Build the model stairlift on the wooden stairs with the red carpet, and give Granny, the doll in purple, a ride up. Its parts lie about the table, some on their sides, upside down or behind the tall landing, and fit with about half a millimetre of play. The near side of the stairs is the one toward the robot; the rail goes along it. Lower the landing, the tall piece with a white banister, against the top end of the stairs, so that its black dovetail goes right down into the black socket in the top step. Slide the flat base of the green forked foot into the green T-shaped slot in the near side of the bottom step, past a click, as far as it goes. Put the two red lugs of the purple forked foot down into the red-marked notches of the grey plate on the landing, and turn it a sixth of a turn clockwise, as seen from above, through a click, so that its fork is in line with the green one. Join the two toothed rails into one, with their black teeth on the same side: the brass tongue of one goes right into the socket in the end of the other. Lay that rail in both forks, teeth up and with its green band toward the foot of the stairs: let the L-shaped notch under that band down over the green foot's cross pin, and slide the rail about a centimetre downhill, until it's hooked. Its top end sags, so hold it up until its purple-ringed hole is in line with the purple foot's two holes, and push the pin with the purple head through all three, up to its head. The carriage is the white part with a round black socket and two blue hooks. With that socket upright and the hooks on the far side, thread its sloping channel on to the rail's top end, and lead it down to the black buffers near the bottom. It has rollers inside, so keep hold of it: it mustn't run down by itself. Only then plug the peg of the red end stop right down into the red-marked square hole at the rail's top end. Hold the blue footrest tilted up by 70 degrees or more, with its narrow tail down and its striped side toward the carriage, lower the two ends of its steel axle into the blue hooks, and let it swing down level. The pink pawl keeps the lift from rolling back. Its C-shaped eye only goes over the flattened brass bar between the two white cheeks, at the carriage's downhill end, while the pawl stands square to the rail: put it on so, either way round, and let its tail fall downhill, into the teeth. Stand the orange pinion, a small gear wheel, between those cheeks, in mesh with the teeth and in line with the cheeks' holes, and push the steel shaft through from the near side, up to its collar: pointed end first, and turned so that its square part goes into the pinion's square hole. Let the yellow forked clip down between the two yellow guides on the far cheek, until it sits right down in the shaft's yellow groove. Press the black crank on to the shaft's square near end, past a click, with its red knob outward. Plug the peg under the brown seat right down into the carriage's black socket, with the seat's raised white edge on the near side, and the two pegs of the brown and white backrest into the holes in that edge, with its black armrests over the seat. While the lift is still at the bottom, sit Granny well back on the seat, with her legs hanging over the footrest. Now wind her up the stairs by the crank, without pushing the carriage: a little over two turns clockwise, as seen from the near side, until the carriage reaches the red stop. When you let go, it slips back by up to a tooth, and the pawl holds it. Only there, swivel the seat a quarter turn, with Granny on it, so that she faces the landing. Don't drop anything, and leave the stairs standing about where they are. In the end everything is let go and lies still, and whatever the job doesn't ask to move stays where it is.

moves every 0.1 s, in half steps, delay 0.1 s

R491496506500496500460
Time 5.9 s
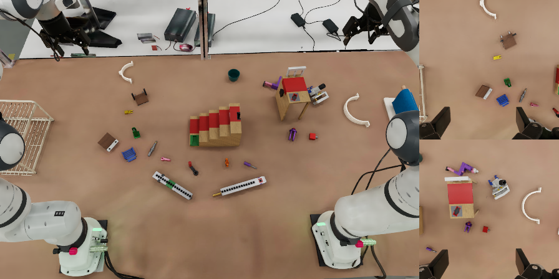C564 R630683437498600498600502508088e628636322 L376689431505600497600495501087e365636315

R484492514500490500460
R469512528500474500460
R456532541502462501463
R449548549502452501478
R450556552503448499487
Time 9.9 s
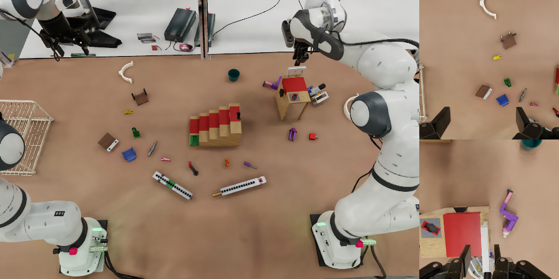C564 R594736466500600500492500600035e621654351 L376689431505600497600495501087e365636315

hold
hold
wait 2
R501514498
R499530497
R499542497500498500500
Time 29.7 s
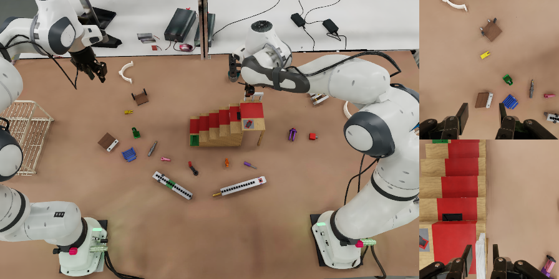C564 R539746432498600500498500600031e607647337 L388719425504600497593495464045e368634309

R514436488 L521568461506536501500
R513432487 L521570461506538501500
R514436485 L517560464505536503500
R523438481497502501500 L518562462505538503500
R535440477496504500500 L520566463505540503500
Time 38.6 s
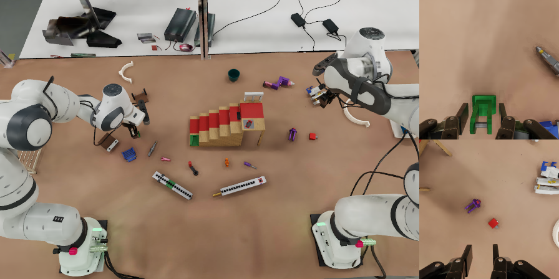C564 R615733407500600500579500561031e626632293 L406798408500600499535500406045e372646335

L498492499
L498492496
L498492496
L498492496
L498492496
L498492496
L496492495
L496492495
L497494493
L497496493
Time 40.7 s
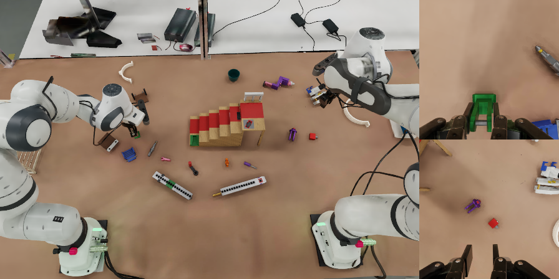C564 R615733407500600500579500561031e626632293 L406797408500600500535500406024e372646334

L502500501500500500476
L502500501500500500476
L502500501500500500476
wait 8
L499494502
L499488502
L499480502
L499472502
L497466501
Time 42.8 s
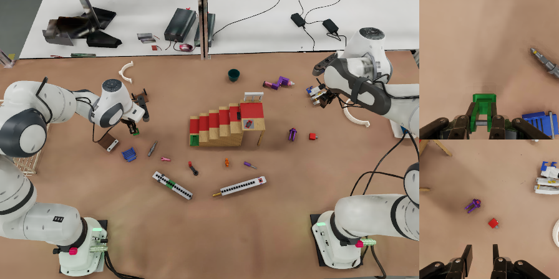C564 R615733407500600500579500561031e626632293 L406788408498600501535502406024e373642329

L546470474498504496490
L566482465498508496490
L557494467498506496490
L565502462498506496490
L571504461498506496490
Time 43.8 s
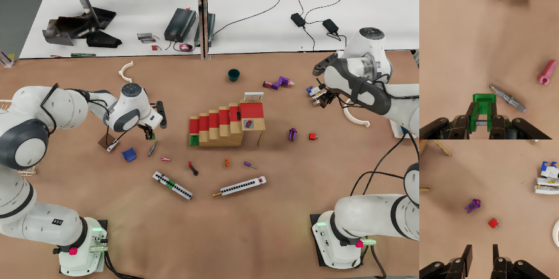C564 R615733407500600500579500561031e626632293 L429784398499600501525501403024e378640324

L589518470498514499490
L588520474497514498490
L592522476497514498490
L595526478497512498490
L592528479497512498490
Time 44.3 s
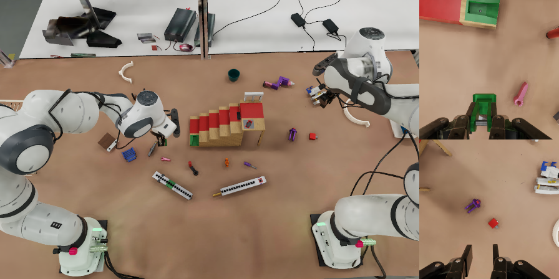C564 R615733407500600500579500561031e626632293 L444784390499600502516502401024e382641323

L596528476496512500490
L599528476494512499490
L594526480494512499490
L596528481495512497490
L593530482497510498490
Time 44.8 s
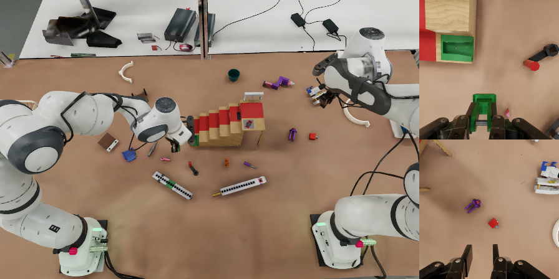C564 R615733407500600500579500561031e626632293 L462785383499600502507502400024e388644326

L578528487497508498490
L572530490496506500490
L564530495496504500490
L559530499496504500490
L548528501
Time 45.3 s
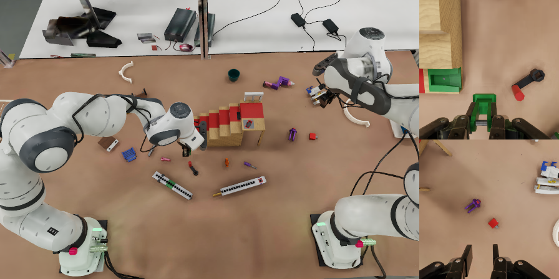C564 R615733407500600500579500561031e626632293 L473786379498600502503502400024e393647329

L539532509
L530532516
L525534520
L523534523
L519536523
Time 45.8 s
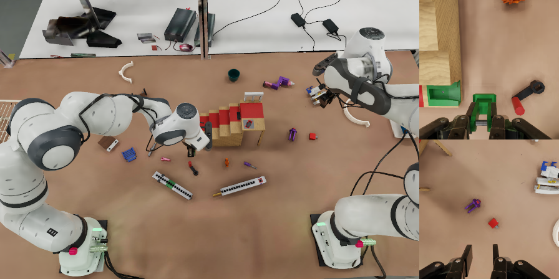C564 R615733407500600500579500561031e626632293 L477788380499600502502502400024e395650331

L516536524
L513534522
L513530517
L512526514
L513524510
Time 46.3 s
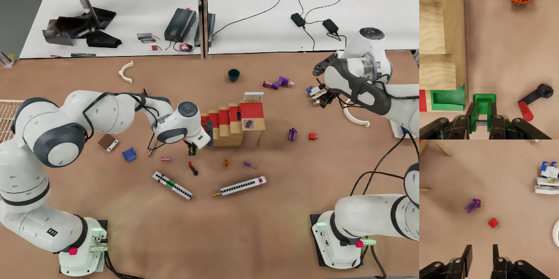C564 R615733407500600500579500561031e626632293 L478790383499600501503501400024e396652333

L511522509
L509522508
L509522508
L509522508
L509516505
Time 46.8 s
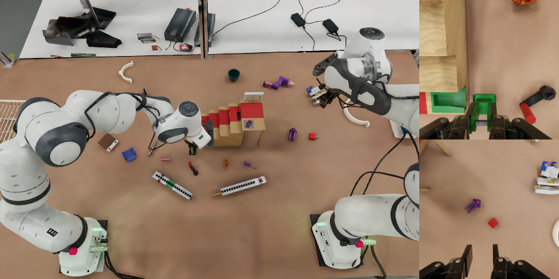C564 R615733407500600500579500561031e626632293 L478791383499600501503501400024e397653334

L505510503
hold
L500496500
L497492501
L497492498
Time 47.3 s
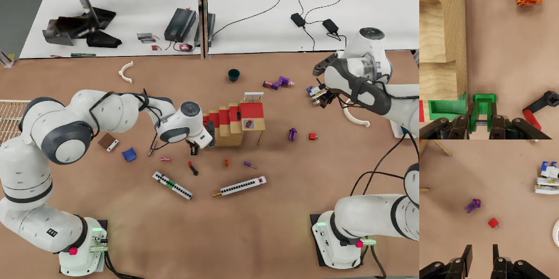C564 R615733407500600500579500561031e626632293 L480793384499600500503500400024e398655336

L497494498
L497494498
L495494497
L495494497
L495494497
L495494497
L495494497
L495496497
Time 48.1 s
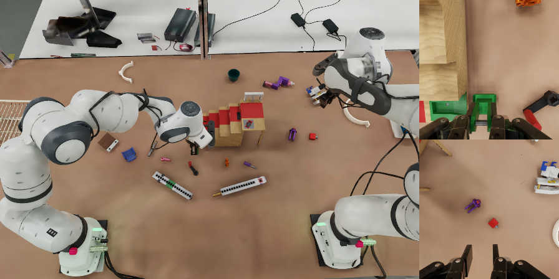C564 R615733407500600500579500561031e626632293 L480793384499600500502500400024e398655336

L495498497
L495498497
L497500498
hold
hold
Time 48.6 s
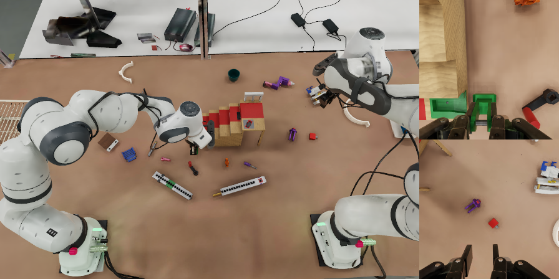C564 R615733407500600500579500561031e626632293 L479792384499600500502500400024e398654335

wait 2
L500502504
L499502509499500497490
L500502512
L501502514
L503502514
L505502515
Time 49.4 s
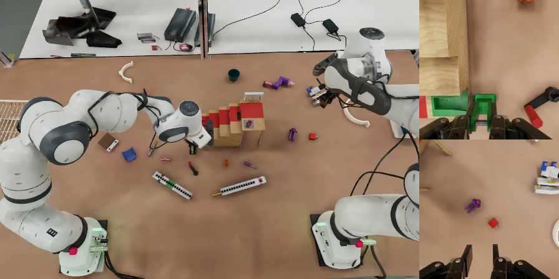C564 R615733407500600500579500561031e626632293 L478793385498600500502500400024e397654335

L507500511
L508500510
L511500509
L511500509
L511500509
L510502506
L510504503
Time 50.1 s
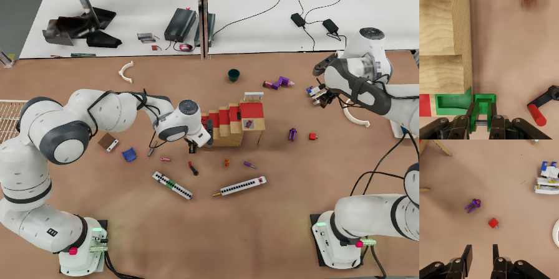C564 R615733407500600500579500561031e626632293 L478792386499600501502501400024e397654336

L509506501
L508506498
L507506497
L507506497
L505508499
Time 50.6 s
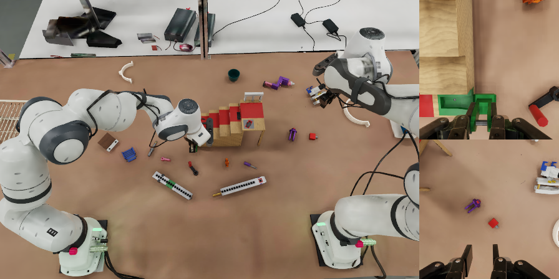C564 R615733407500600500579500561031e626632293 L478792386499600501502501400024e397654336

L505508499
L503506499
hold
hold
hold
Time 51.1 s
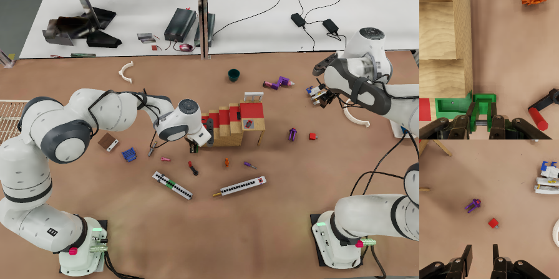C564 R615733407500600500579500561031e626632293 L479793386500600500502500400024e397655337

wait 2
L497498501
hold
L498498503
L498498503
L499498506
L499498506
L499500506
L499500506
L499502506
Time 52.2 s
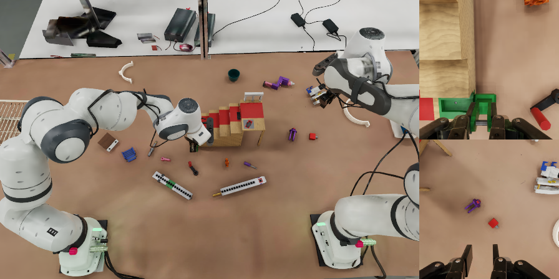C564 R615733407500600500579500561031e626632293 L479793387500600500502500400024e397655337

L498502508
L499502506
L499504506
L498504503
L499504502
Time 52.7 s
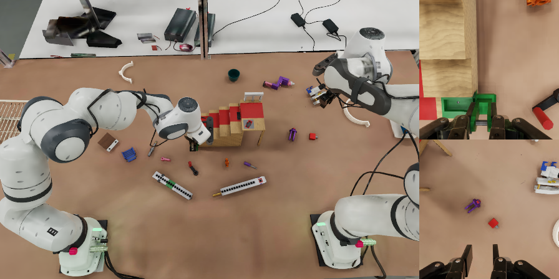C564 R615733407500600500579500561031e626632293 L479793388501600500502500400024e397655337

hold
hold
hold
hold
hold
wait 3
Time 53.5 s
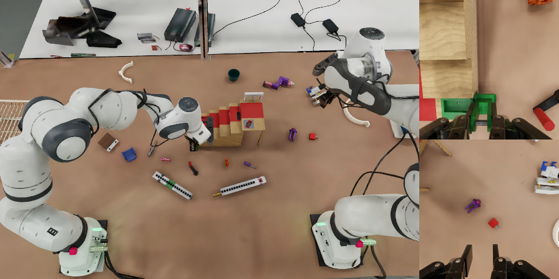C564 R615733407500600500579500561031e626632293 L479793388500600500502500400024e397656338

hold
L498498511
L499498521
L500498531
L500500538
L500502538
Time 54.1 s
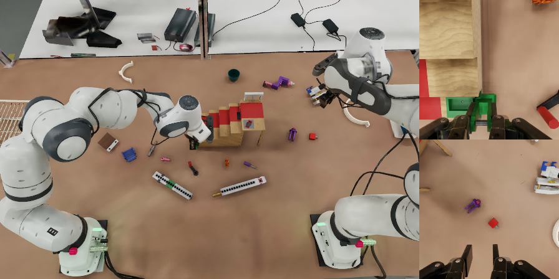C564 R615733407500600500579500561031e626632293 L479793391499600500502500400024e397656338

L500500538
L501500533
L500500531
L501500526
L499500525
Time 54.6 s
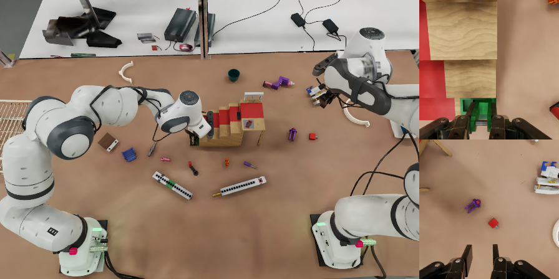C564 R615733407500600500579500561031e626632293 L479793396499600500502500400024e398658340

L500500523
L499500521
L500498523503500499490
L499496525504500498490
L500496528
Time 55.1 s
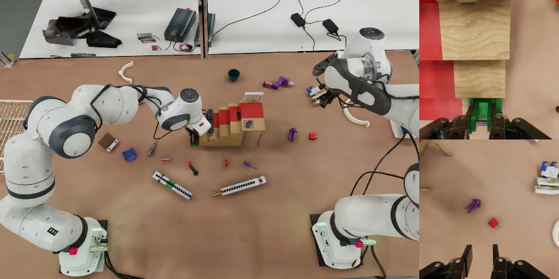C564 R615733407500600500579500561031e626632293 L479793398499600500502500400024e398659341

L500494531507500497490
L500492535507500497490
L500490542508500495490
L500490542508500495490
L500490542508500495490
L500490542508500495490
L500490542508500495490
L500490542508500495490
L500490542508500495490
L500492535507500497490
L500494531507500497490
L500494523
L500496519504500498490
L501496514
L501496514
L501496514
L501496514
L501496514
L501496514
L501496514
L501496514
L501496514
R494498494500496496515 L499498509501500498518
R490498489500492488515 L500500504500500500518
R482514484500482477514 L500498504500500500518
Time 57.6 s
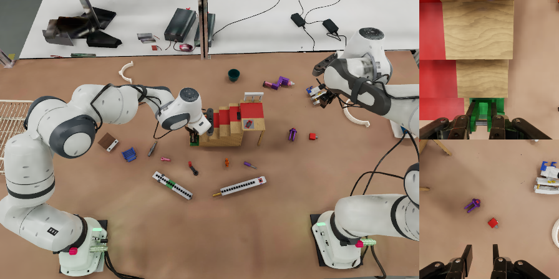C564 R616733407502600500579499562037e626632293 L479793399499600500502500400026e398660341

R476532478498474468500 L499496502500500500512
R473546474497470463500 L499490495
R475554476498466461500 L498482487
R478556482500464462500 L499462486
R481556486498462464500 L498442485
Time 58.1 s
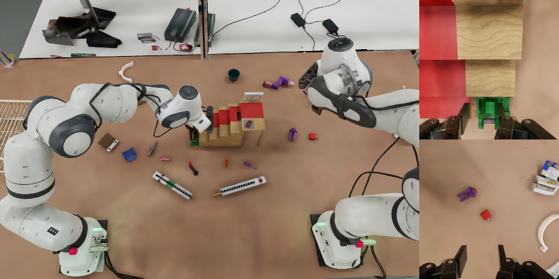C564 R612738403523597502565483574045e624632293 L479791401500600501502501400041e397659341

R483556490497462466500 L497416486
R483554490497460466500 L493398484
R482554491498460468500 L490396482
R482552491497458470500 L488404481
R483550490497458470500 L475414476496496502500
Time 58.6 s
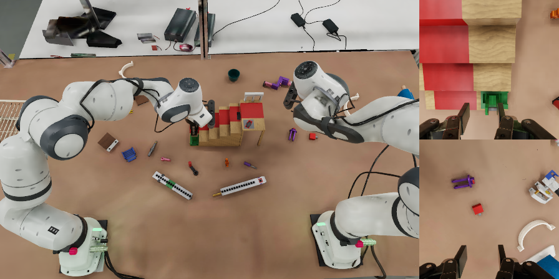C564 R610746401544589512538470588045e622632295 L481779402501600502501502400041e395655338

R484548488496456472500 L462424466496492502500
R484546488495458474500 L440434456493484503500
R484546488496460476500 L418440450493476503500
R487538490495468481500 L416454446495476504500
R487538490496468484500 L406456443495468504500
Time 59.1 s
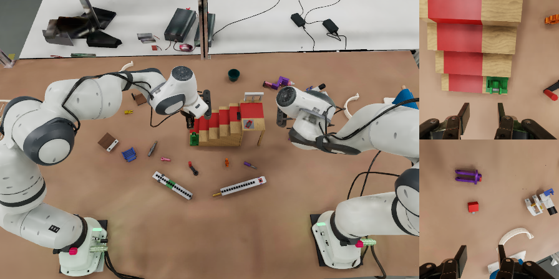C564 R607753399555579527504466594045e620632296 L474765403502600502510502400041e390648331

R486536492494466482500 L402456438495462504500
R489534491495470485500 L413462440497464505500
R488536488493468484500 L407460441497460505500
R487540487493462484500 L404458439498454503500
R490534489494470487500 L419468444498462503500
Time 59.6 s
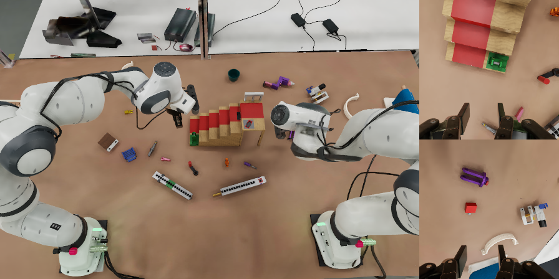C564 R605757399555574539480467592045e619632297 L461758400502600501529500404041e383640321

R489538487492466486500 L412464444498458503500
R488538488492462483500 L408462444498454503500
R489532491492470486500 L423472449498462503500
R488536486489466487500 L416468449497460505500
R487538487489462484500 L411464446495454504500
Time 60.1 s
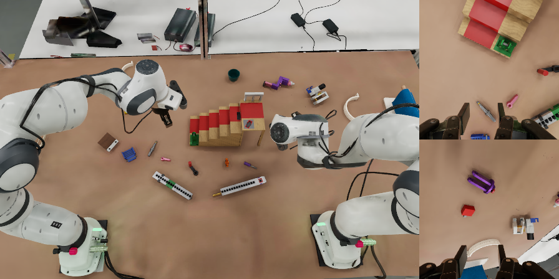C564 R604762397553570548460470587045e619632297 L450752397502600502547501412041e379636312

R490532489489468487500 L428472449496462502500
R489536487488466486500 L421468450498460503500
R487538487488462486500 L416464446498454503500
R490532489489468487500 L428472449496462502500
R491536488487468487500 L422466448496460502500
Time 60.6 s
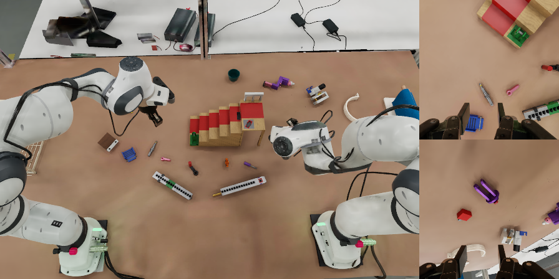C564 R601767396545568558438477575045e618632298 L437746395501600501566500425041e375633301

R491538488488464486500 L414464445497456501500
R492534490488468488500 L423470449497462501500
R493538489487468487500 L417466447499460502500
R495540490486466489500 L414464445499460502500
R497540493486470489500 L421468445497462501500
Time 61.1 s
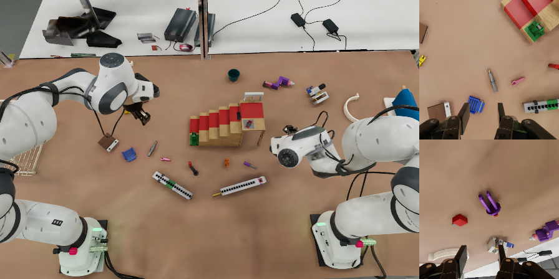C564 R598771394536568564422484560045e618632300 L425739392501600501580500440041e372631290

R501546491484466488500 L417464445497462501500
R500548493482466487500 L419466444497466501500
R501546494484470488500 L432472447497470501500
R501552494484468488500 L456484452497478501500
R499554495484468488500 L477496458497484501500
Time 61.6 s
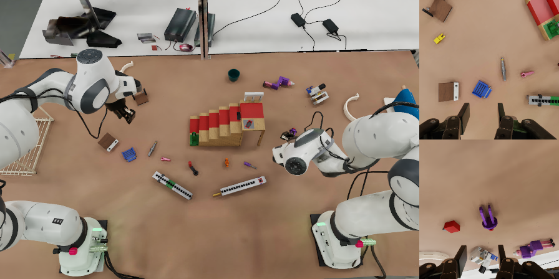C564 R596777393526569567409493542045e618633304 L412733389500600502588501453041e370631281

R500552496483472490500 L489504460496488500500
R504548500485482493500 L494508464496490500500
R505542508489490495500 L494506464496490500500
R505536515492496498500 L496506465496490500500
R503534518494498499500 L495502469498494499500
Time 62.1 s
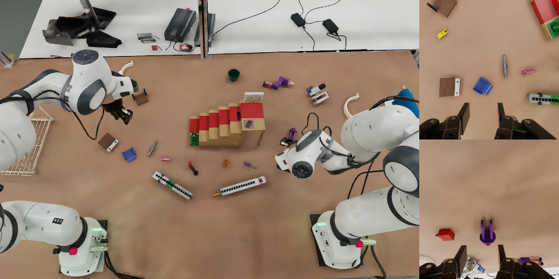C564 R596784391520572566404499529045e618634310 L411733387500600500590500456041e370632278

R503534518 L497500477
R505534519496500500500 L499498486
R505534519 L500498493
R506528518
R506522518 L505500503
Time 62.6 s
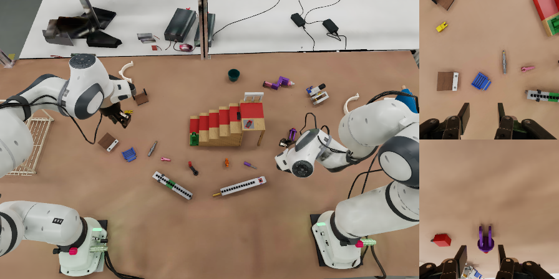C564 R595787392518573566404500527045e617635315 L410733384500600501591500458041e370632275

R505516515 L505502503
R505512515 L505502503
R506510513 L505502503
R506510513 L504502505
R505510510 L504502505
